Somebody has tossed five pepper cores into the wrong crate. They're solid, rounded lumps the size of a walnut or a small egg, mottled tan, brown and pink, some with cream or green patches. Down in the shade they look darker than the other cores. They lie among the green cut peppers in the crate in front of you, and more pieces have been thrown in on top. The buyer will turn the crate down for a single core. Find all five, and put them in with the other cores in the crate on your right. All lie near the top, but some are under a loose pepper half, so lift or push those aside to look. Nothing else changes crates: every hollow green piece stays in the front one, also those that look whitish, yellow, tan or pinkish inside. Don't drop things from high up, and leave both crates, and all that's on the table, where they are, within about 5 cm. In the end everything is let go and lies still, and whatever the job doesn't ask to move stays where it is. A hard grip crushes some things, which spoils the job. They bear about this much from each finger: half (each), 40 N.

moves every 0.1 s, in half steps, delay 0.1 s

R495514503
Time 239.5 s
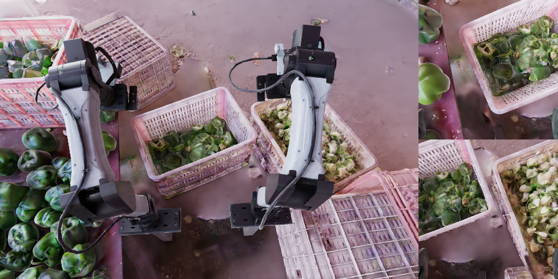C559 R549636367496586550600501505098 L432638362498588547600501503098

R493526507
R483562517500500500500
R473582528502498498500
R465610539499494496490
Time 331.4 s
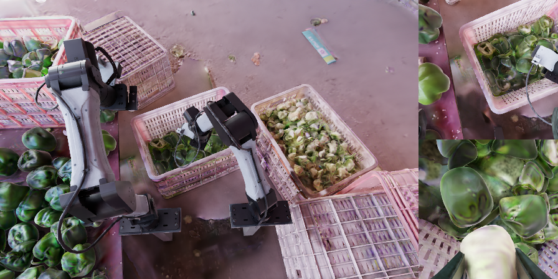C559 R493734385491597524550483585037 L432638362498588547600501503098

R645420530485562506500
R649426529485562506500
R648430535487562506500
R646426547493560507500
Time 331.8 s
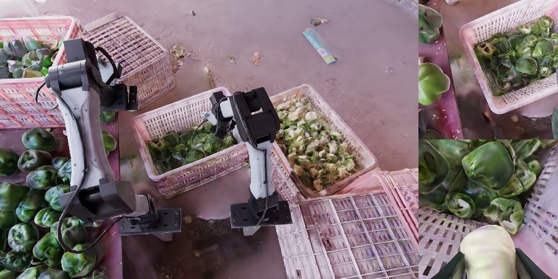C559 R519727389498599516575491565037 L432638362498588547600501503098

R646424551495558507500
R646424549495558507500
R647434545493560507500
R648450539489562506500
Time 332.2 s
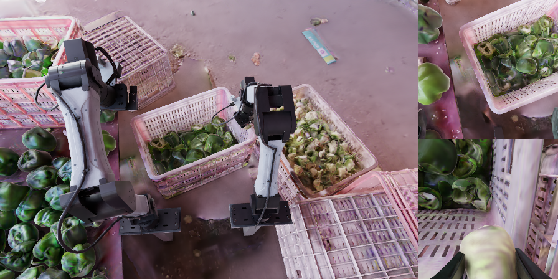C559 R545717399500599516592493539037 L432638362498588547600501503098

R645482528482566509500
R642500522478570509500
R623512515478566509500
R605516514482562509500
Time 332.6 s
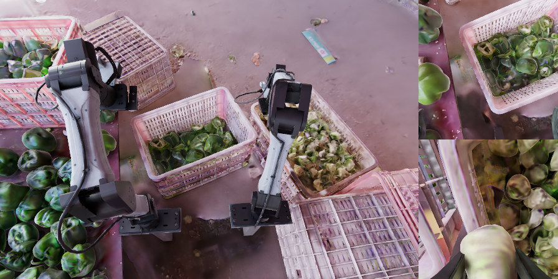C559 R570716406502600509600498506037 L432638362498588547600501503098

R586526508487546506500
R576534509489532504500
R568546507491522505500
R565554511493518503500
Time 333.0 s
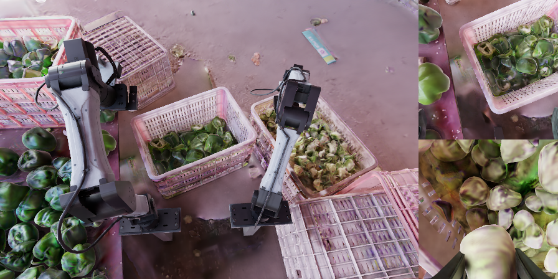C559 R584723409501600504599499487037 L432638362498588547600501503098

R555564509495516503500
R549570510496516501500
R537568510498514502500
R530562513500514500500
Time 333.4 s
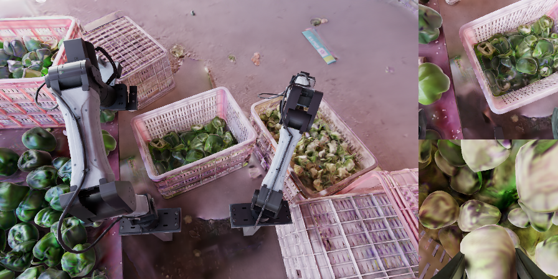C559 R591735409500600500598500481037 L432638362498588547600501503098

R524542514502512498500
R523526520507510497500
R520508524509508495500
R519506521507508497500
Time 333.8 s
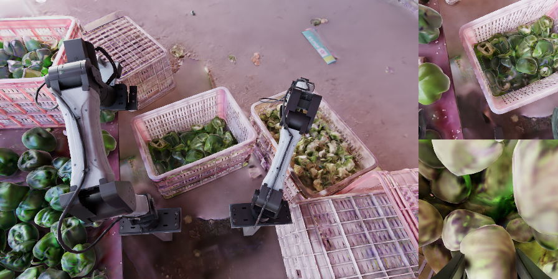C559 R592741408499600498598501479037 L432638362498588547600501503098

R517506519507508497500
R515504517507506497500
R512504512505506497500
R512504512505506497500
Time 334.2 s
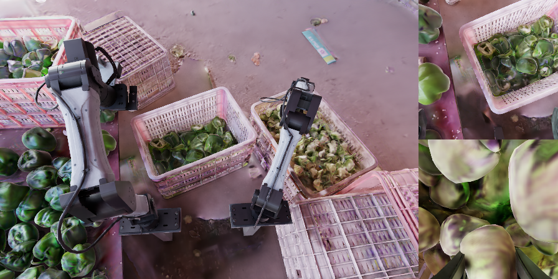C559 R593741410499600499598501478037 L432638362498588547600501503098

R512502510504506499500
R511498510504504499500
R509494510
R503494507
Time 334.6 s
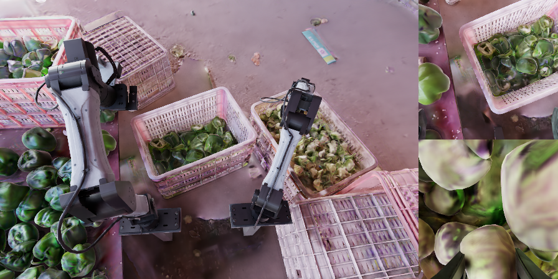C559 R594742410500600500597500476037 L432638362498588547600501503098

R499498504
hold
hold
R498500500500500500516
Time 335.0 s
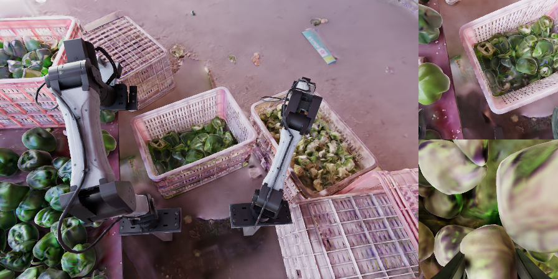C559 R594742411500600501597500476037 L432638362498588547600501503098

R498500500500500500516
R498500500500500500510
hold
hold
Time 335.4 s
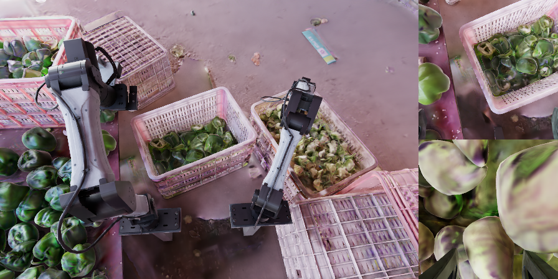C559 R594742411500600501597500475051 L432638362498588547600501503098

hold
R498490500
R498482500
R490456498
R482432497500498500500
R450406494502492500500
R420382493504488503500
R377372498508482503500
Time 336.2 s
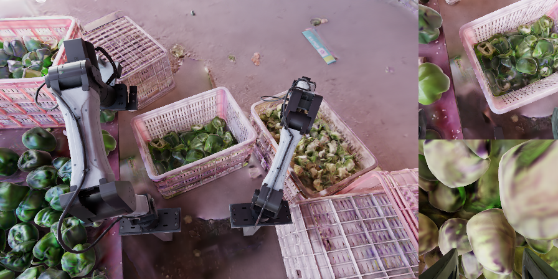C559 R591736409500600500597501477051 L432638362498588547600501503098

R349378503512480504500
R332400496515468507508
R332420500523460508508
R333436504529452509513
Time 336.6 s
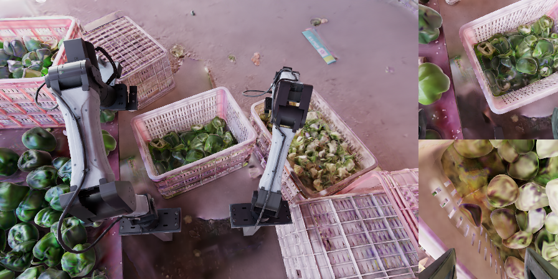C559 R565723407496600503600504493059 L432638362498588547600501503098

R334446513535448512509
R331456518538444513513
R328464520538442513509
R326478520538444513512
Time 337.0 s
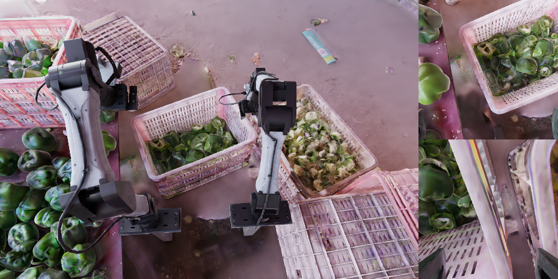C559 R537721405488599511598510519075 L432638362498588547600501503098

R326488522538444513508
R335500519538448513511
R344504521538450513507
R361514521535456512500
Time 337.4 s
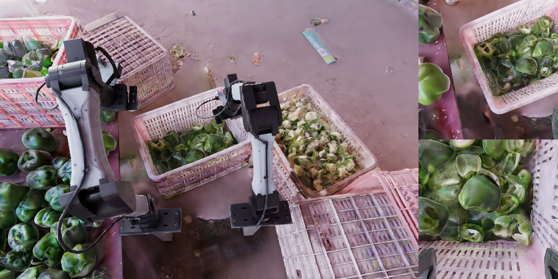C559 R511724404479596518588511545089 L432638362498588547600501503098

R373524521531460511500
R382544517527462511500
R385558507523464510500
R385558507523464510500
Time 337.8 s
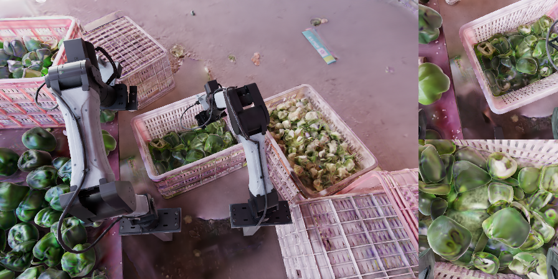C559 R492731405470592524578509562089 L432638362498588547600501503098

R385554509523464510500
R384552515525464510500
R383548523527466511500
R382544525528466513500
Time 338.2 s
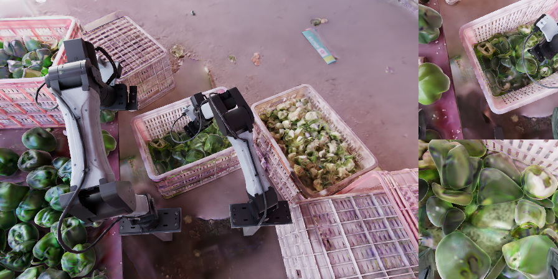C559 R476744403465591523567508573089 L432638362498588547600501503098

R385544523526466513500
R397538519524470512500
R410532519523474510500
R432516517519480509500
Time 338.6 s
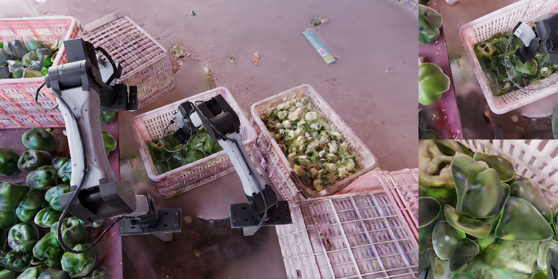C559 R462754403459588524557504582089 L432638362498588547600501503098

R448504518517484509500
R465492516513488506500
R473488516513490506500
R478486512511490506500
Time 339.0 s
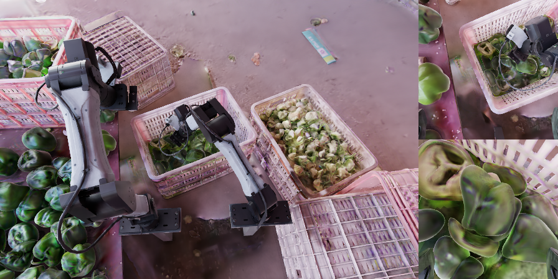C559 R458756404457587525554503584089 L432638362498588547600501503098

R480490511509492506500
R480490509510492504500
R480490509510492504500
R483490507508492503500
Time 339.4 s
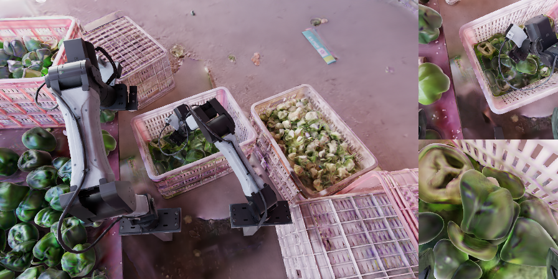C559 R457756405456586526553501585089 L432638362498588547600501503098

R487494506506494503500
R493496503
hold
hold
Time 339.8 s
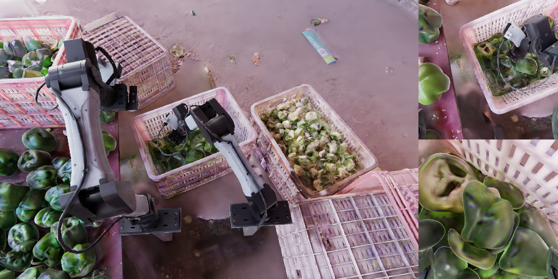C559 R455755406454584527551500586089 L432638362498588547600501503098

hold
hold
hold
hold
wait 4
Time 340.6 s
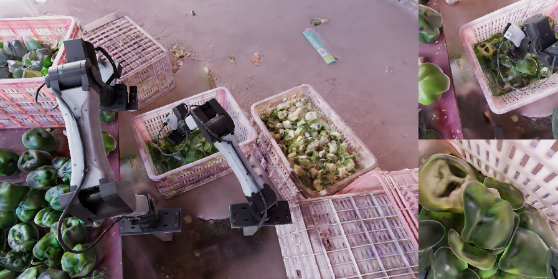C559 R455755406454584527551500586089 L432638362498588547600501503098

hold
hold
R498514502
R493528503
R485548508500500500495
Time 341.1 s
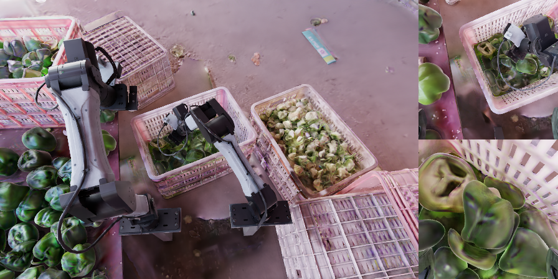C559 R455756406454585527551500586089 L432638362498588547600501503098

R476556512500500500495
R469550517502502502493
R468542521502502502495
R470534521
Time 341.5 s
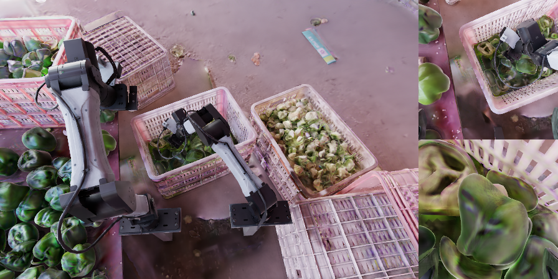C559 R451767407454585526549500587081 L432638362498588547600501503098

R474534522
R482530513
R489528506496504497500
R500520498495506495500
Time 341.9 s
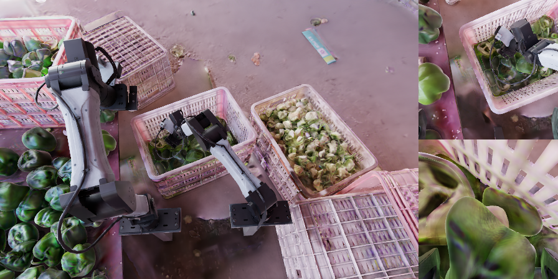C559 R447771410451583528549499587081 L432638362498588547600501503098

R505512497493506495500
R507506495493506495495
R506504499495506495495
R509506497495506495490
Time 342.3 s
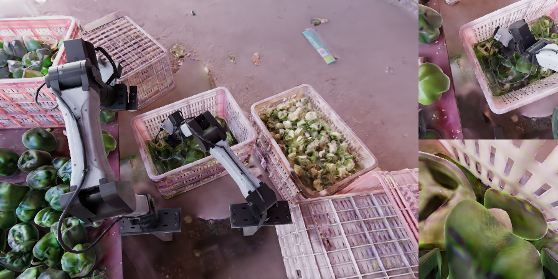C559 R446772410451583528549499587076 L432638362498588547600501503098

R509506497495506495490
R509506497497504495490
R506504499497504495490
R506504501499502496490
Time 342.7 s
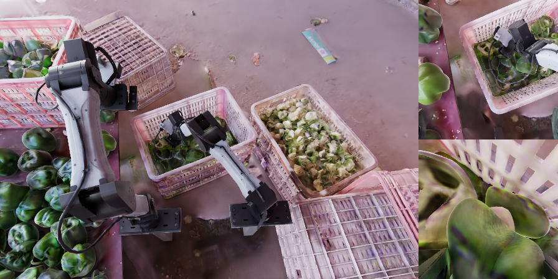C559 R446772410452584527550501587062 L432638362498588547600501503098

R506502501500502498490
R506502501500502498490
R506502501500502498490
R504502501500500500490
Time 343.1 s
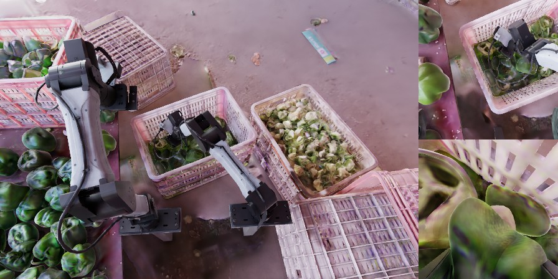C559 R446772410453584527551501586057 L432638362498588547600501503098

R504502501500500500495
R504502501500500500495
R502502498500500500495
R502502498500500500505
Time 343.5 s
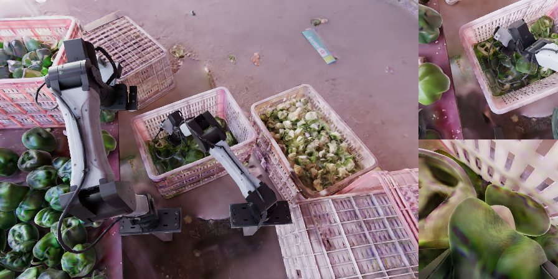C559 R447773410453584527551501586057 L432638362498588547600501503098

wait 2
R500492498
R500484498
R502460498
R504436499
R517414497
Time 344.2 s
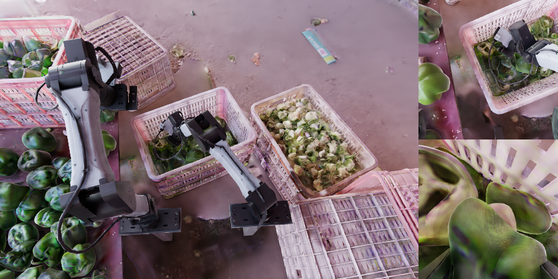C559 R448773408454585526551501586057 L432638362498588547600501503098

R526394502
R554400505505498505500
R581414516511498508500
R586448520514496511500
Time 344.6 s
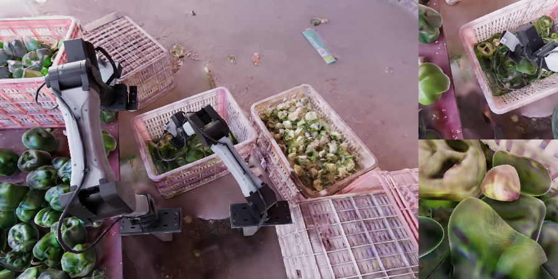C559 R460767401460589522553503585057 L432638362498588547600501503098

R571474524516494513500
R532488528517490517500
R505494529519488517500
R489506531517488517500
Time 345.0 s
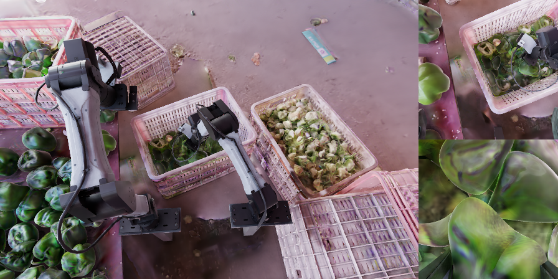C559 R474770401461589524555502584057 L432638362498588547600501503098

R487528520514488514500
R490534512509490510500
R498538510507492507500
R499538504506494503500
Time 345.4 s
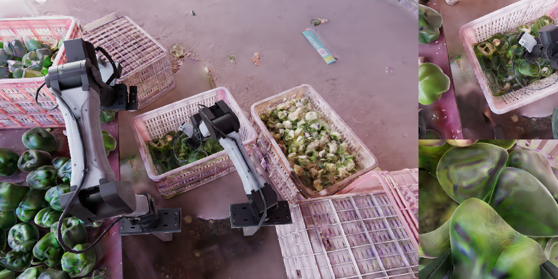C559 R471771404454585526552502585057 L432638362498588547600501503098

R507540497504494501500
R512542488500496498522
R515542484497496495522
R515536484497496495513
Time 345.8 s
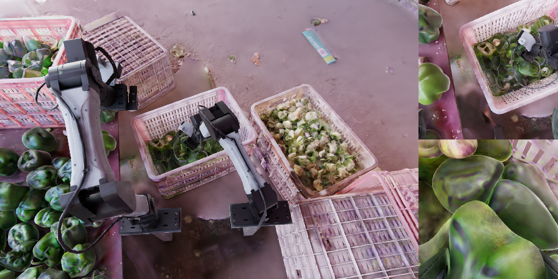C559 R472775403454585527552501585077 L432638362498588547600501503098

R501502504
R501500504
R501502504
R501502504
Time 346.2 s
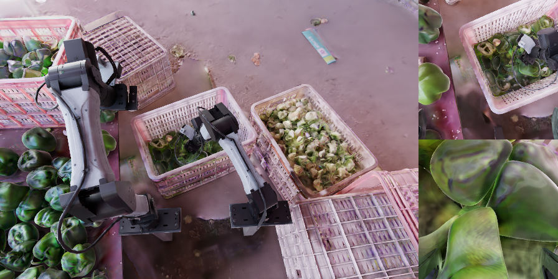C559 R472775403454584527551501586077 L432638362498588547600501503098

R504502503
R504502501
R504502501
R504502501
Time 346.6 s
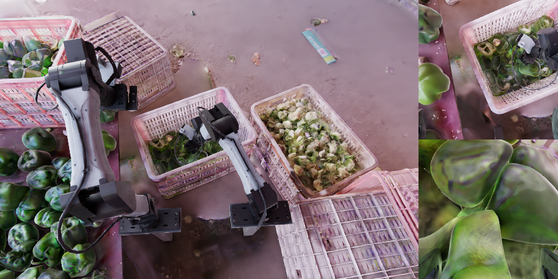C559 R472776404453584527550500587077 L432638362498588547600501503098

R504502501
R504502501
R504502501
R504502501
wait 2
R507494497
R511486494
R523464486
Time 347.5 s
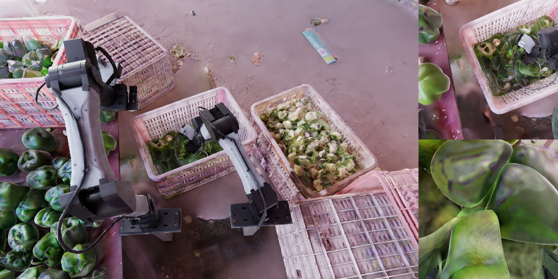C559 R472776404453584526550501587077 L432638362498588547600501503098

R534442479
R523412482
R501390494504498503500
R438378518512496514495
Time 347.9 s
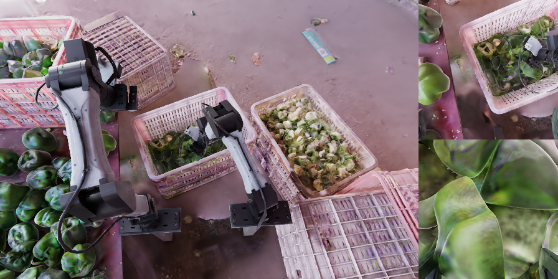C559 R480772398456587524551502586077 L432638362498588547600501503098

R387374536520494524495
R359416543521494530490
R339450544523494534490
R355478545521498534490
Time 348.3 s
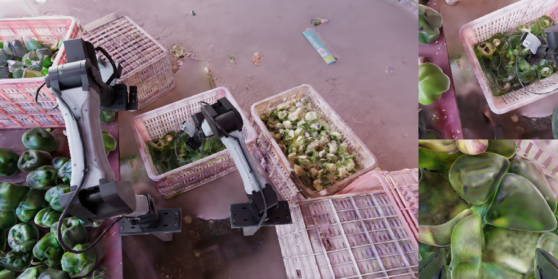C559 R467762404450581530548498588065 L432638362498588547600501503098

R386508528513500531495
R419508513506502523500
R431490515507500521500
R436464518509500522500
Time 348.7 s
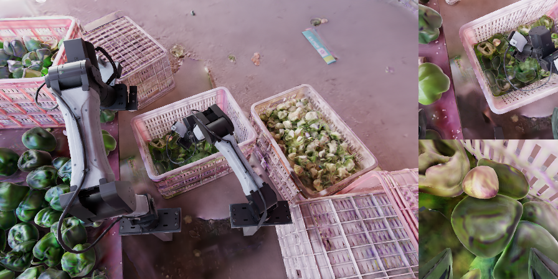C559 R459771406446578532548498587061 L432638362498588547600501503098

R438452516509498520500
R444454509507498519500
R446458505505498517500
R446458505505498517500
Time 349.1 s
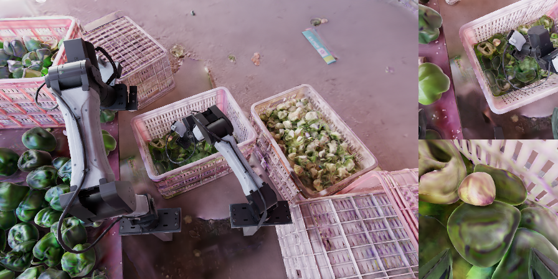C559 R458770408445577533549498587061 L432638362498588547600501503098

R446458505505498517500
R453462504506496515500
R469468505504498511500
R485474508503500507500
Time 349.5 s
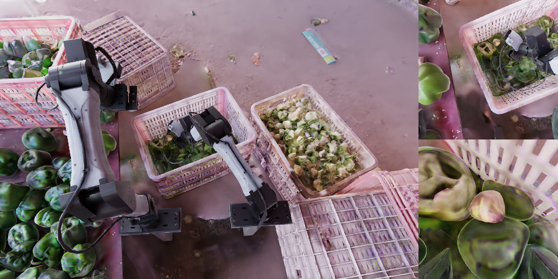C559 R452768407440573533548499588061 L432638362498588547600501503098

R494480509
R496482510
R499484508
R499484508
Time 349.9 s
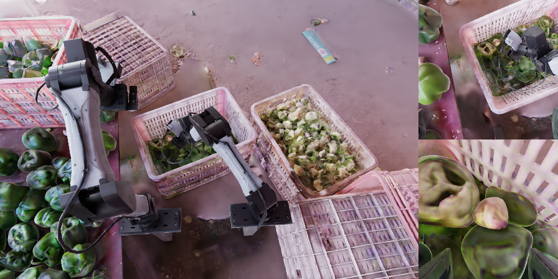C559 R452767407440572533549500587061 L432638362498588547600501503098

R499484508
R499486508
R499488506
R500496502
hold
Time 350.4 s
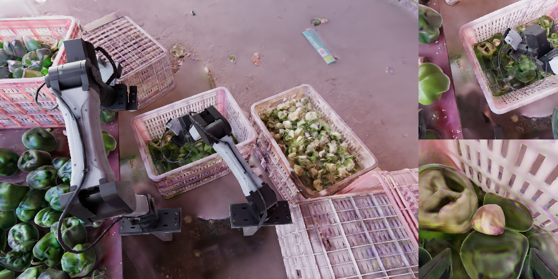C559 R451765408439571535549499587061 L432638362498588547600501503098

R503506496
R505506497
R503506496
R503506496
R503506496
R505504497
R505504497
R498508498498506500500
R494512499498512500500
R492516501498518500500
R489518502500520500500
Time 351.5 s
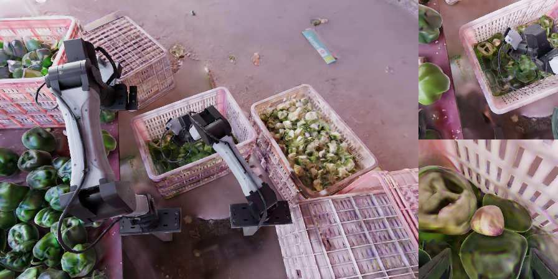C559 R451765408440572536551500586061 L432638362498588547600501503098

R487520504500522502495
R488524508500524502495
R490530509500526502495
R492536509500528500500
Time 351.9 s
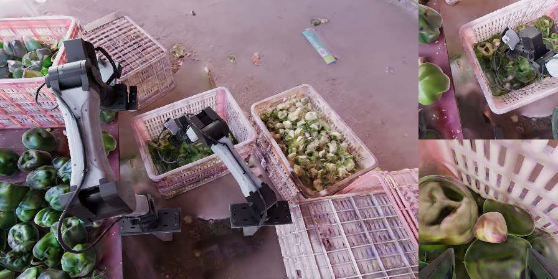C559 R447763409442571540557500582056 L432638362498588547600501503098

R496546501498528500500
R501554496496528497500
R502556498496524497500
R504554503496522497500
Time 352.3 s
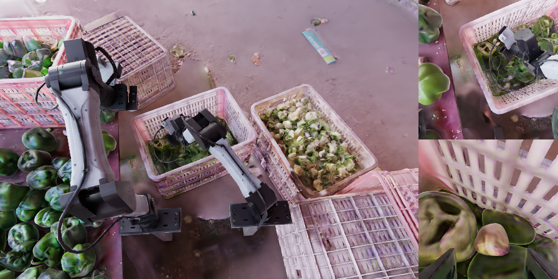C559 R445765410445570545564501577055 L432638362498588547600501503098

R503552505498520500500
R506554501496518497500
R505556497496514497500
R505558497495510495500
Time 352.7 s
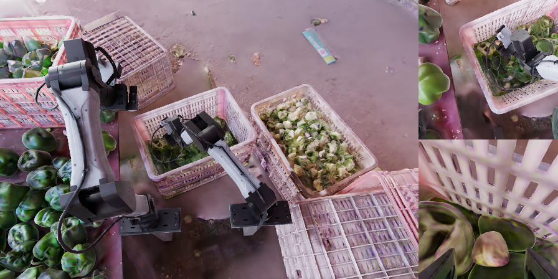C559 R443766412447569549569501573055 L432638362498588547600501503098

R505560495495508495500
R509560493493506493500
R512566488491506492500
R513570486491506490500
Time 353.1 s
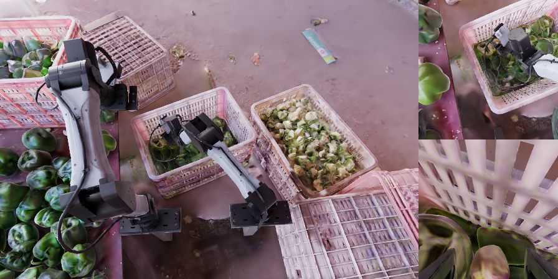C559 R441766415446567551569501572055 L432638362498588547600501503098

R513572486491506490500
R513572484489506490500
R513570484489506490500
R513572484489506490500
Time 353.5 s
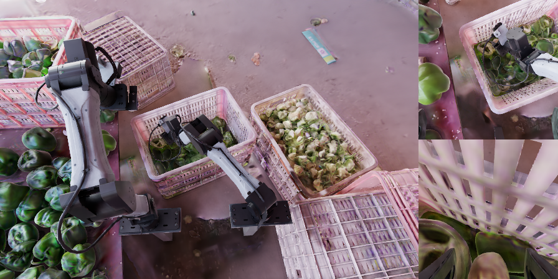C559 R439768416446567551569501572055 L432638362498588547600501503098

R515568482489506490500
R518566477489506490500
R520564475489506490500
R520560477491506492500
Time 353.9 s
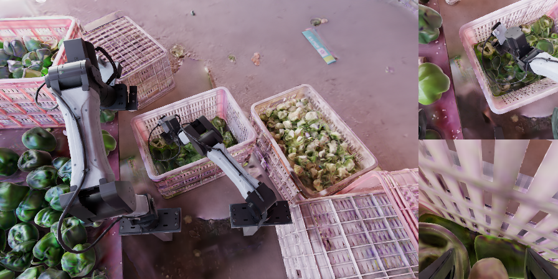C559 R439769417446567551569501572055 L432638362498588547600501503098

R520560477491506492500
R520560477491506492500
R520554479491506492500
R513534486495504495500
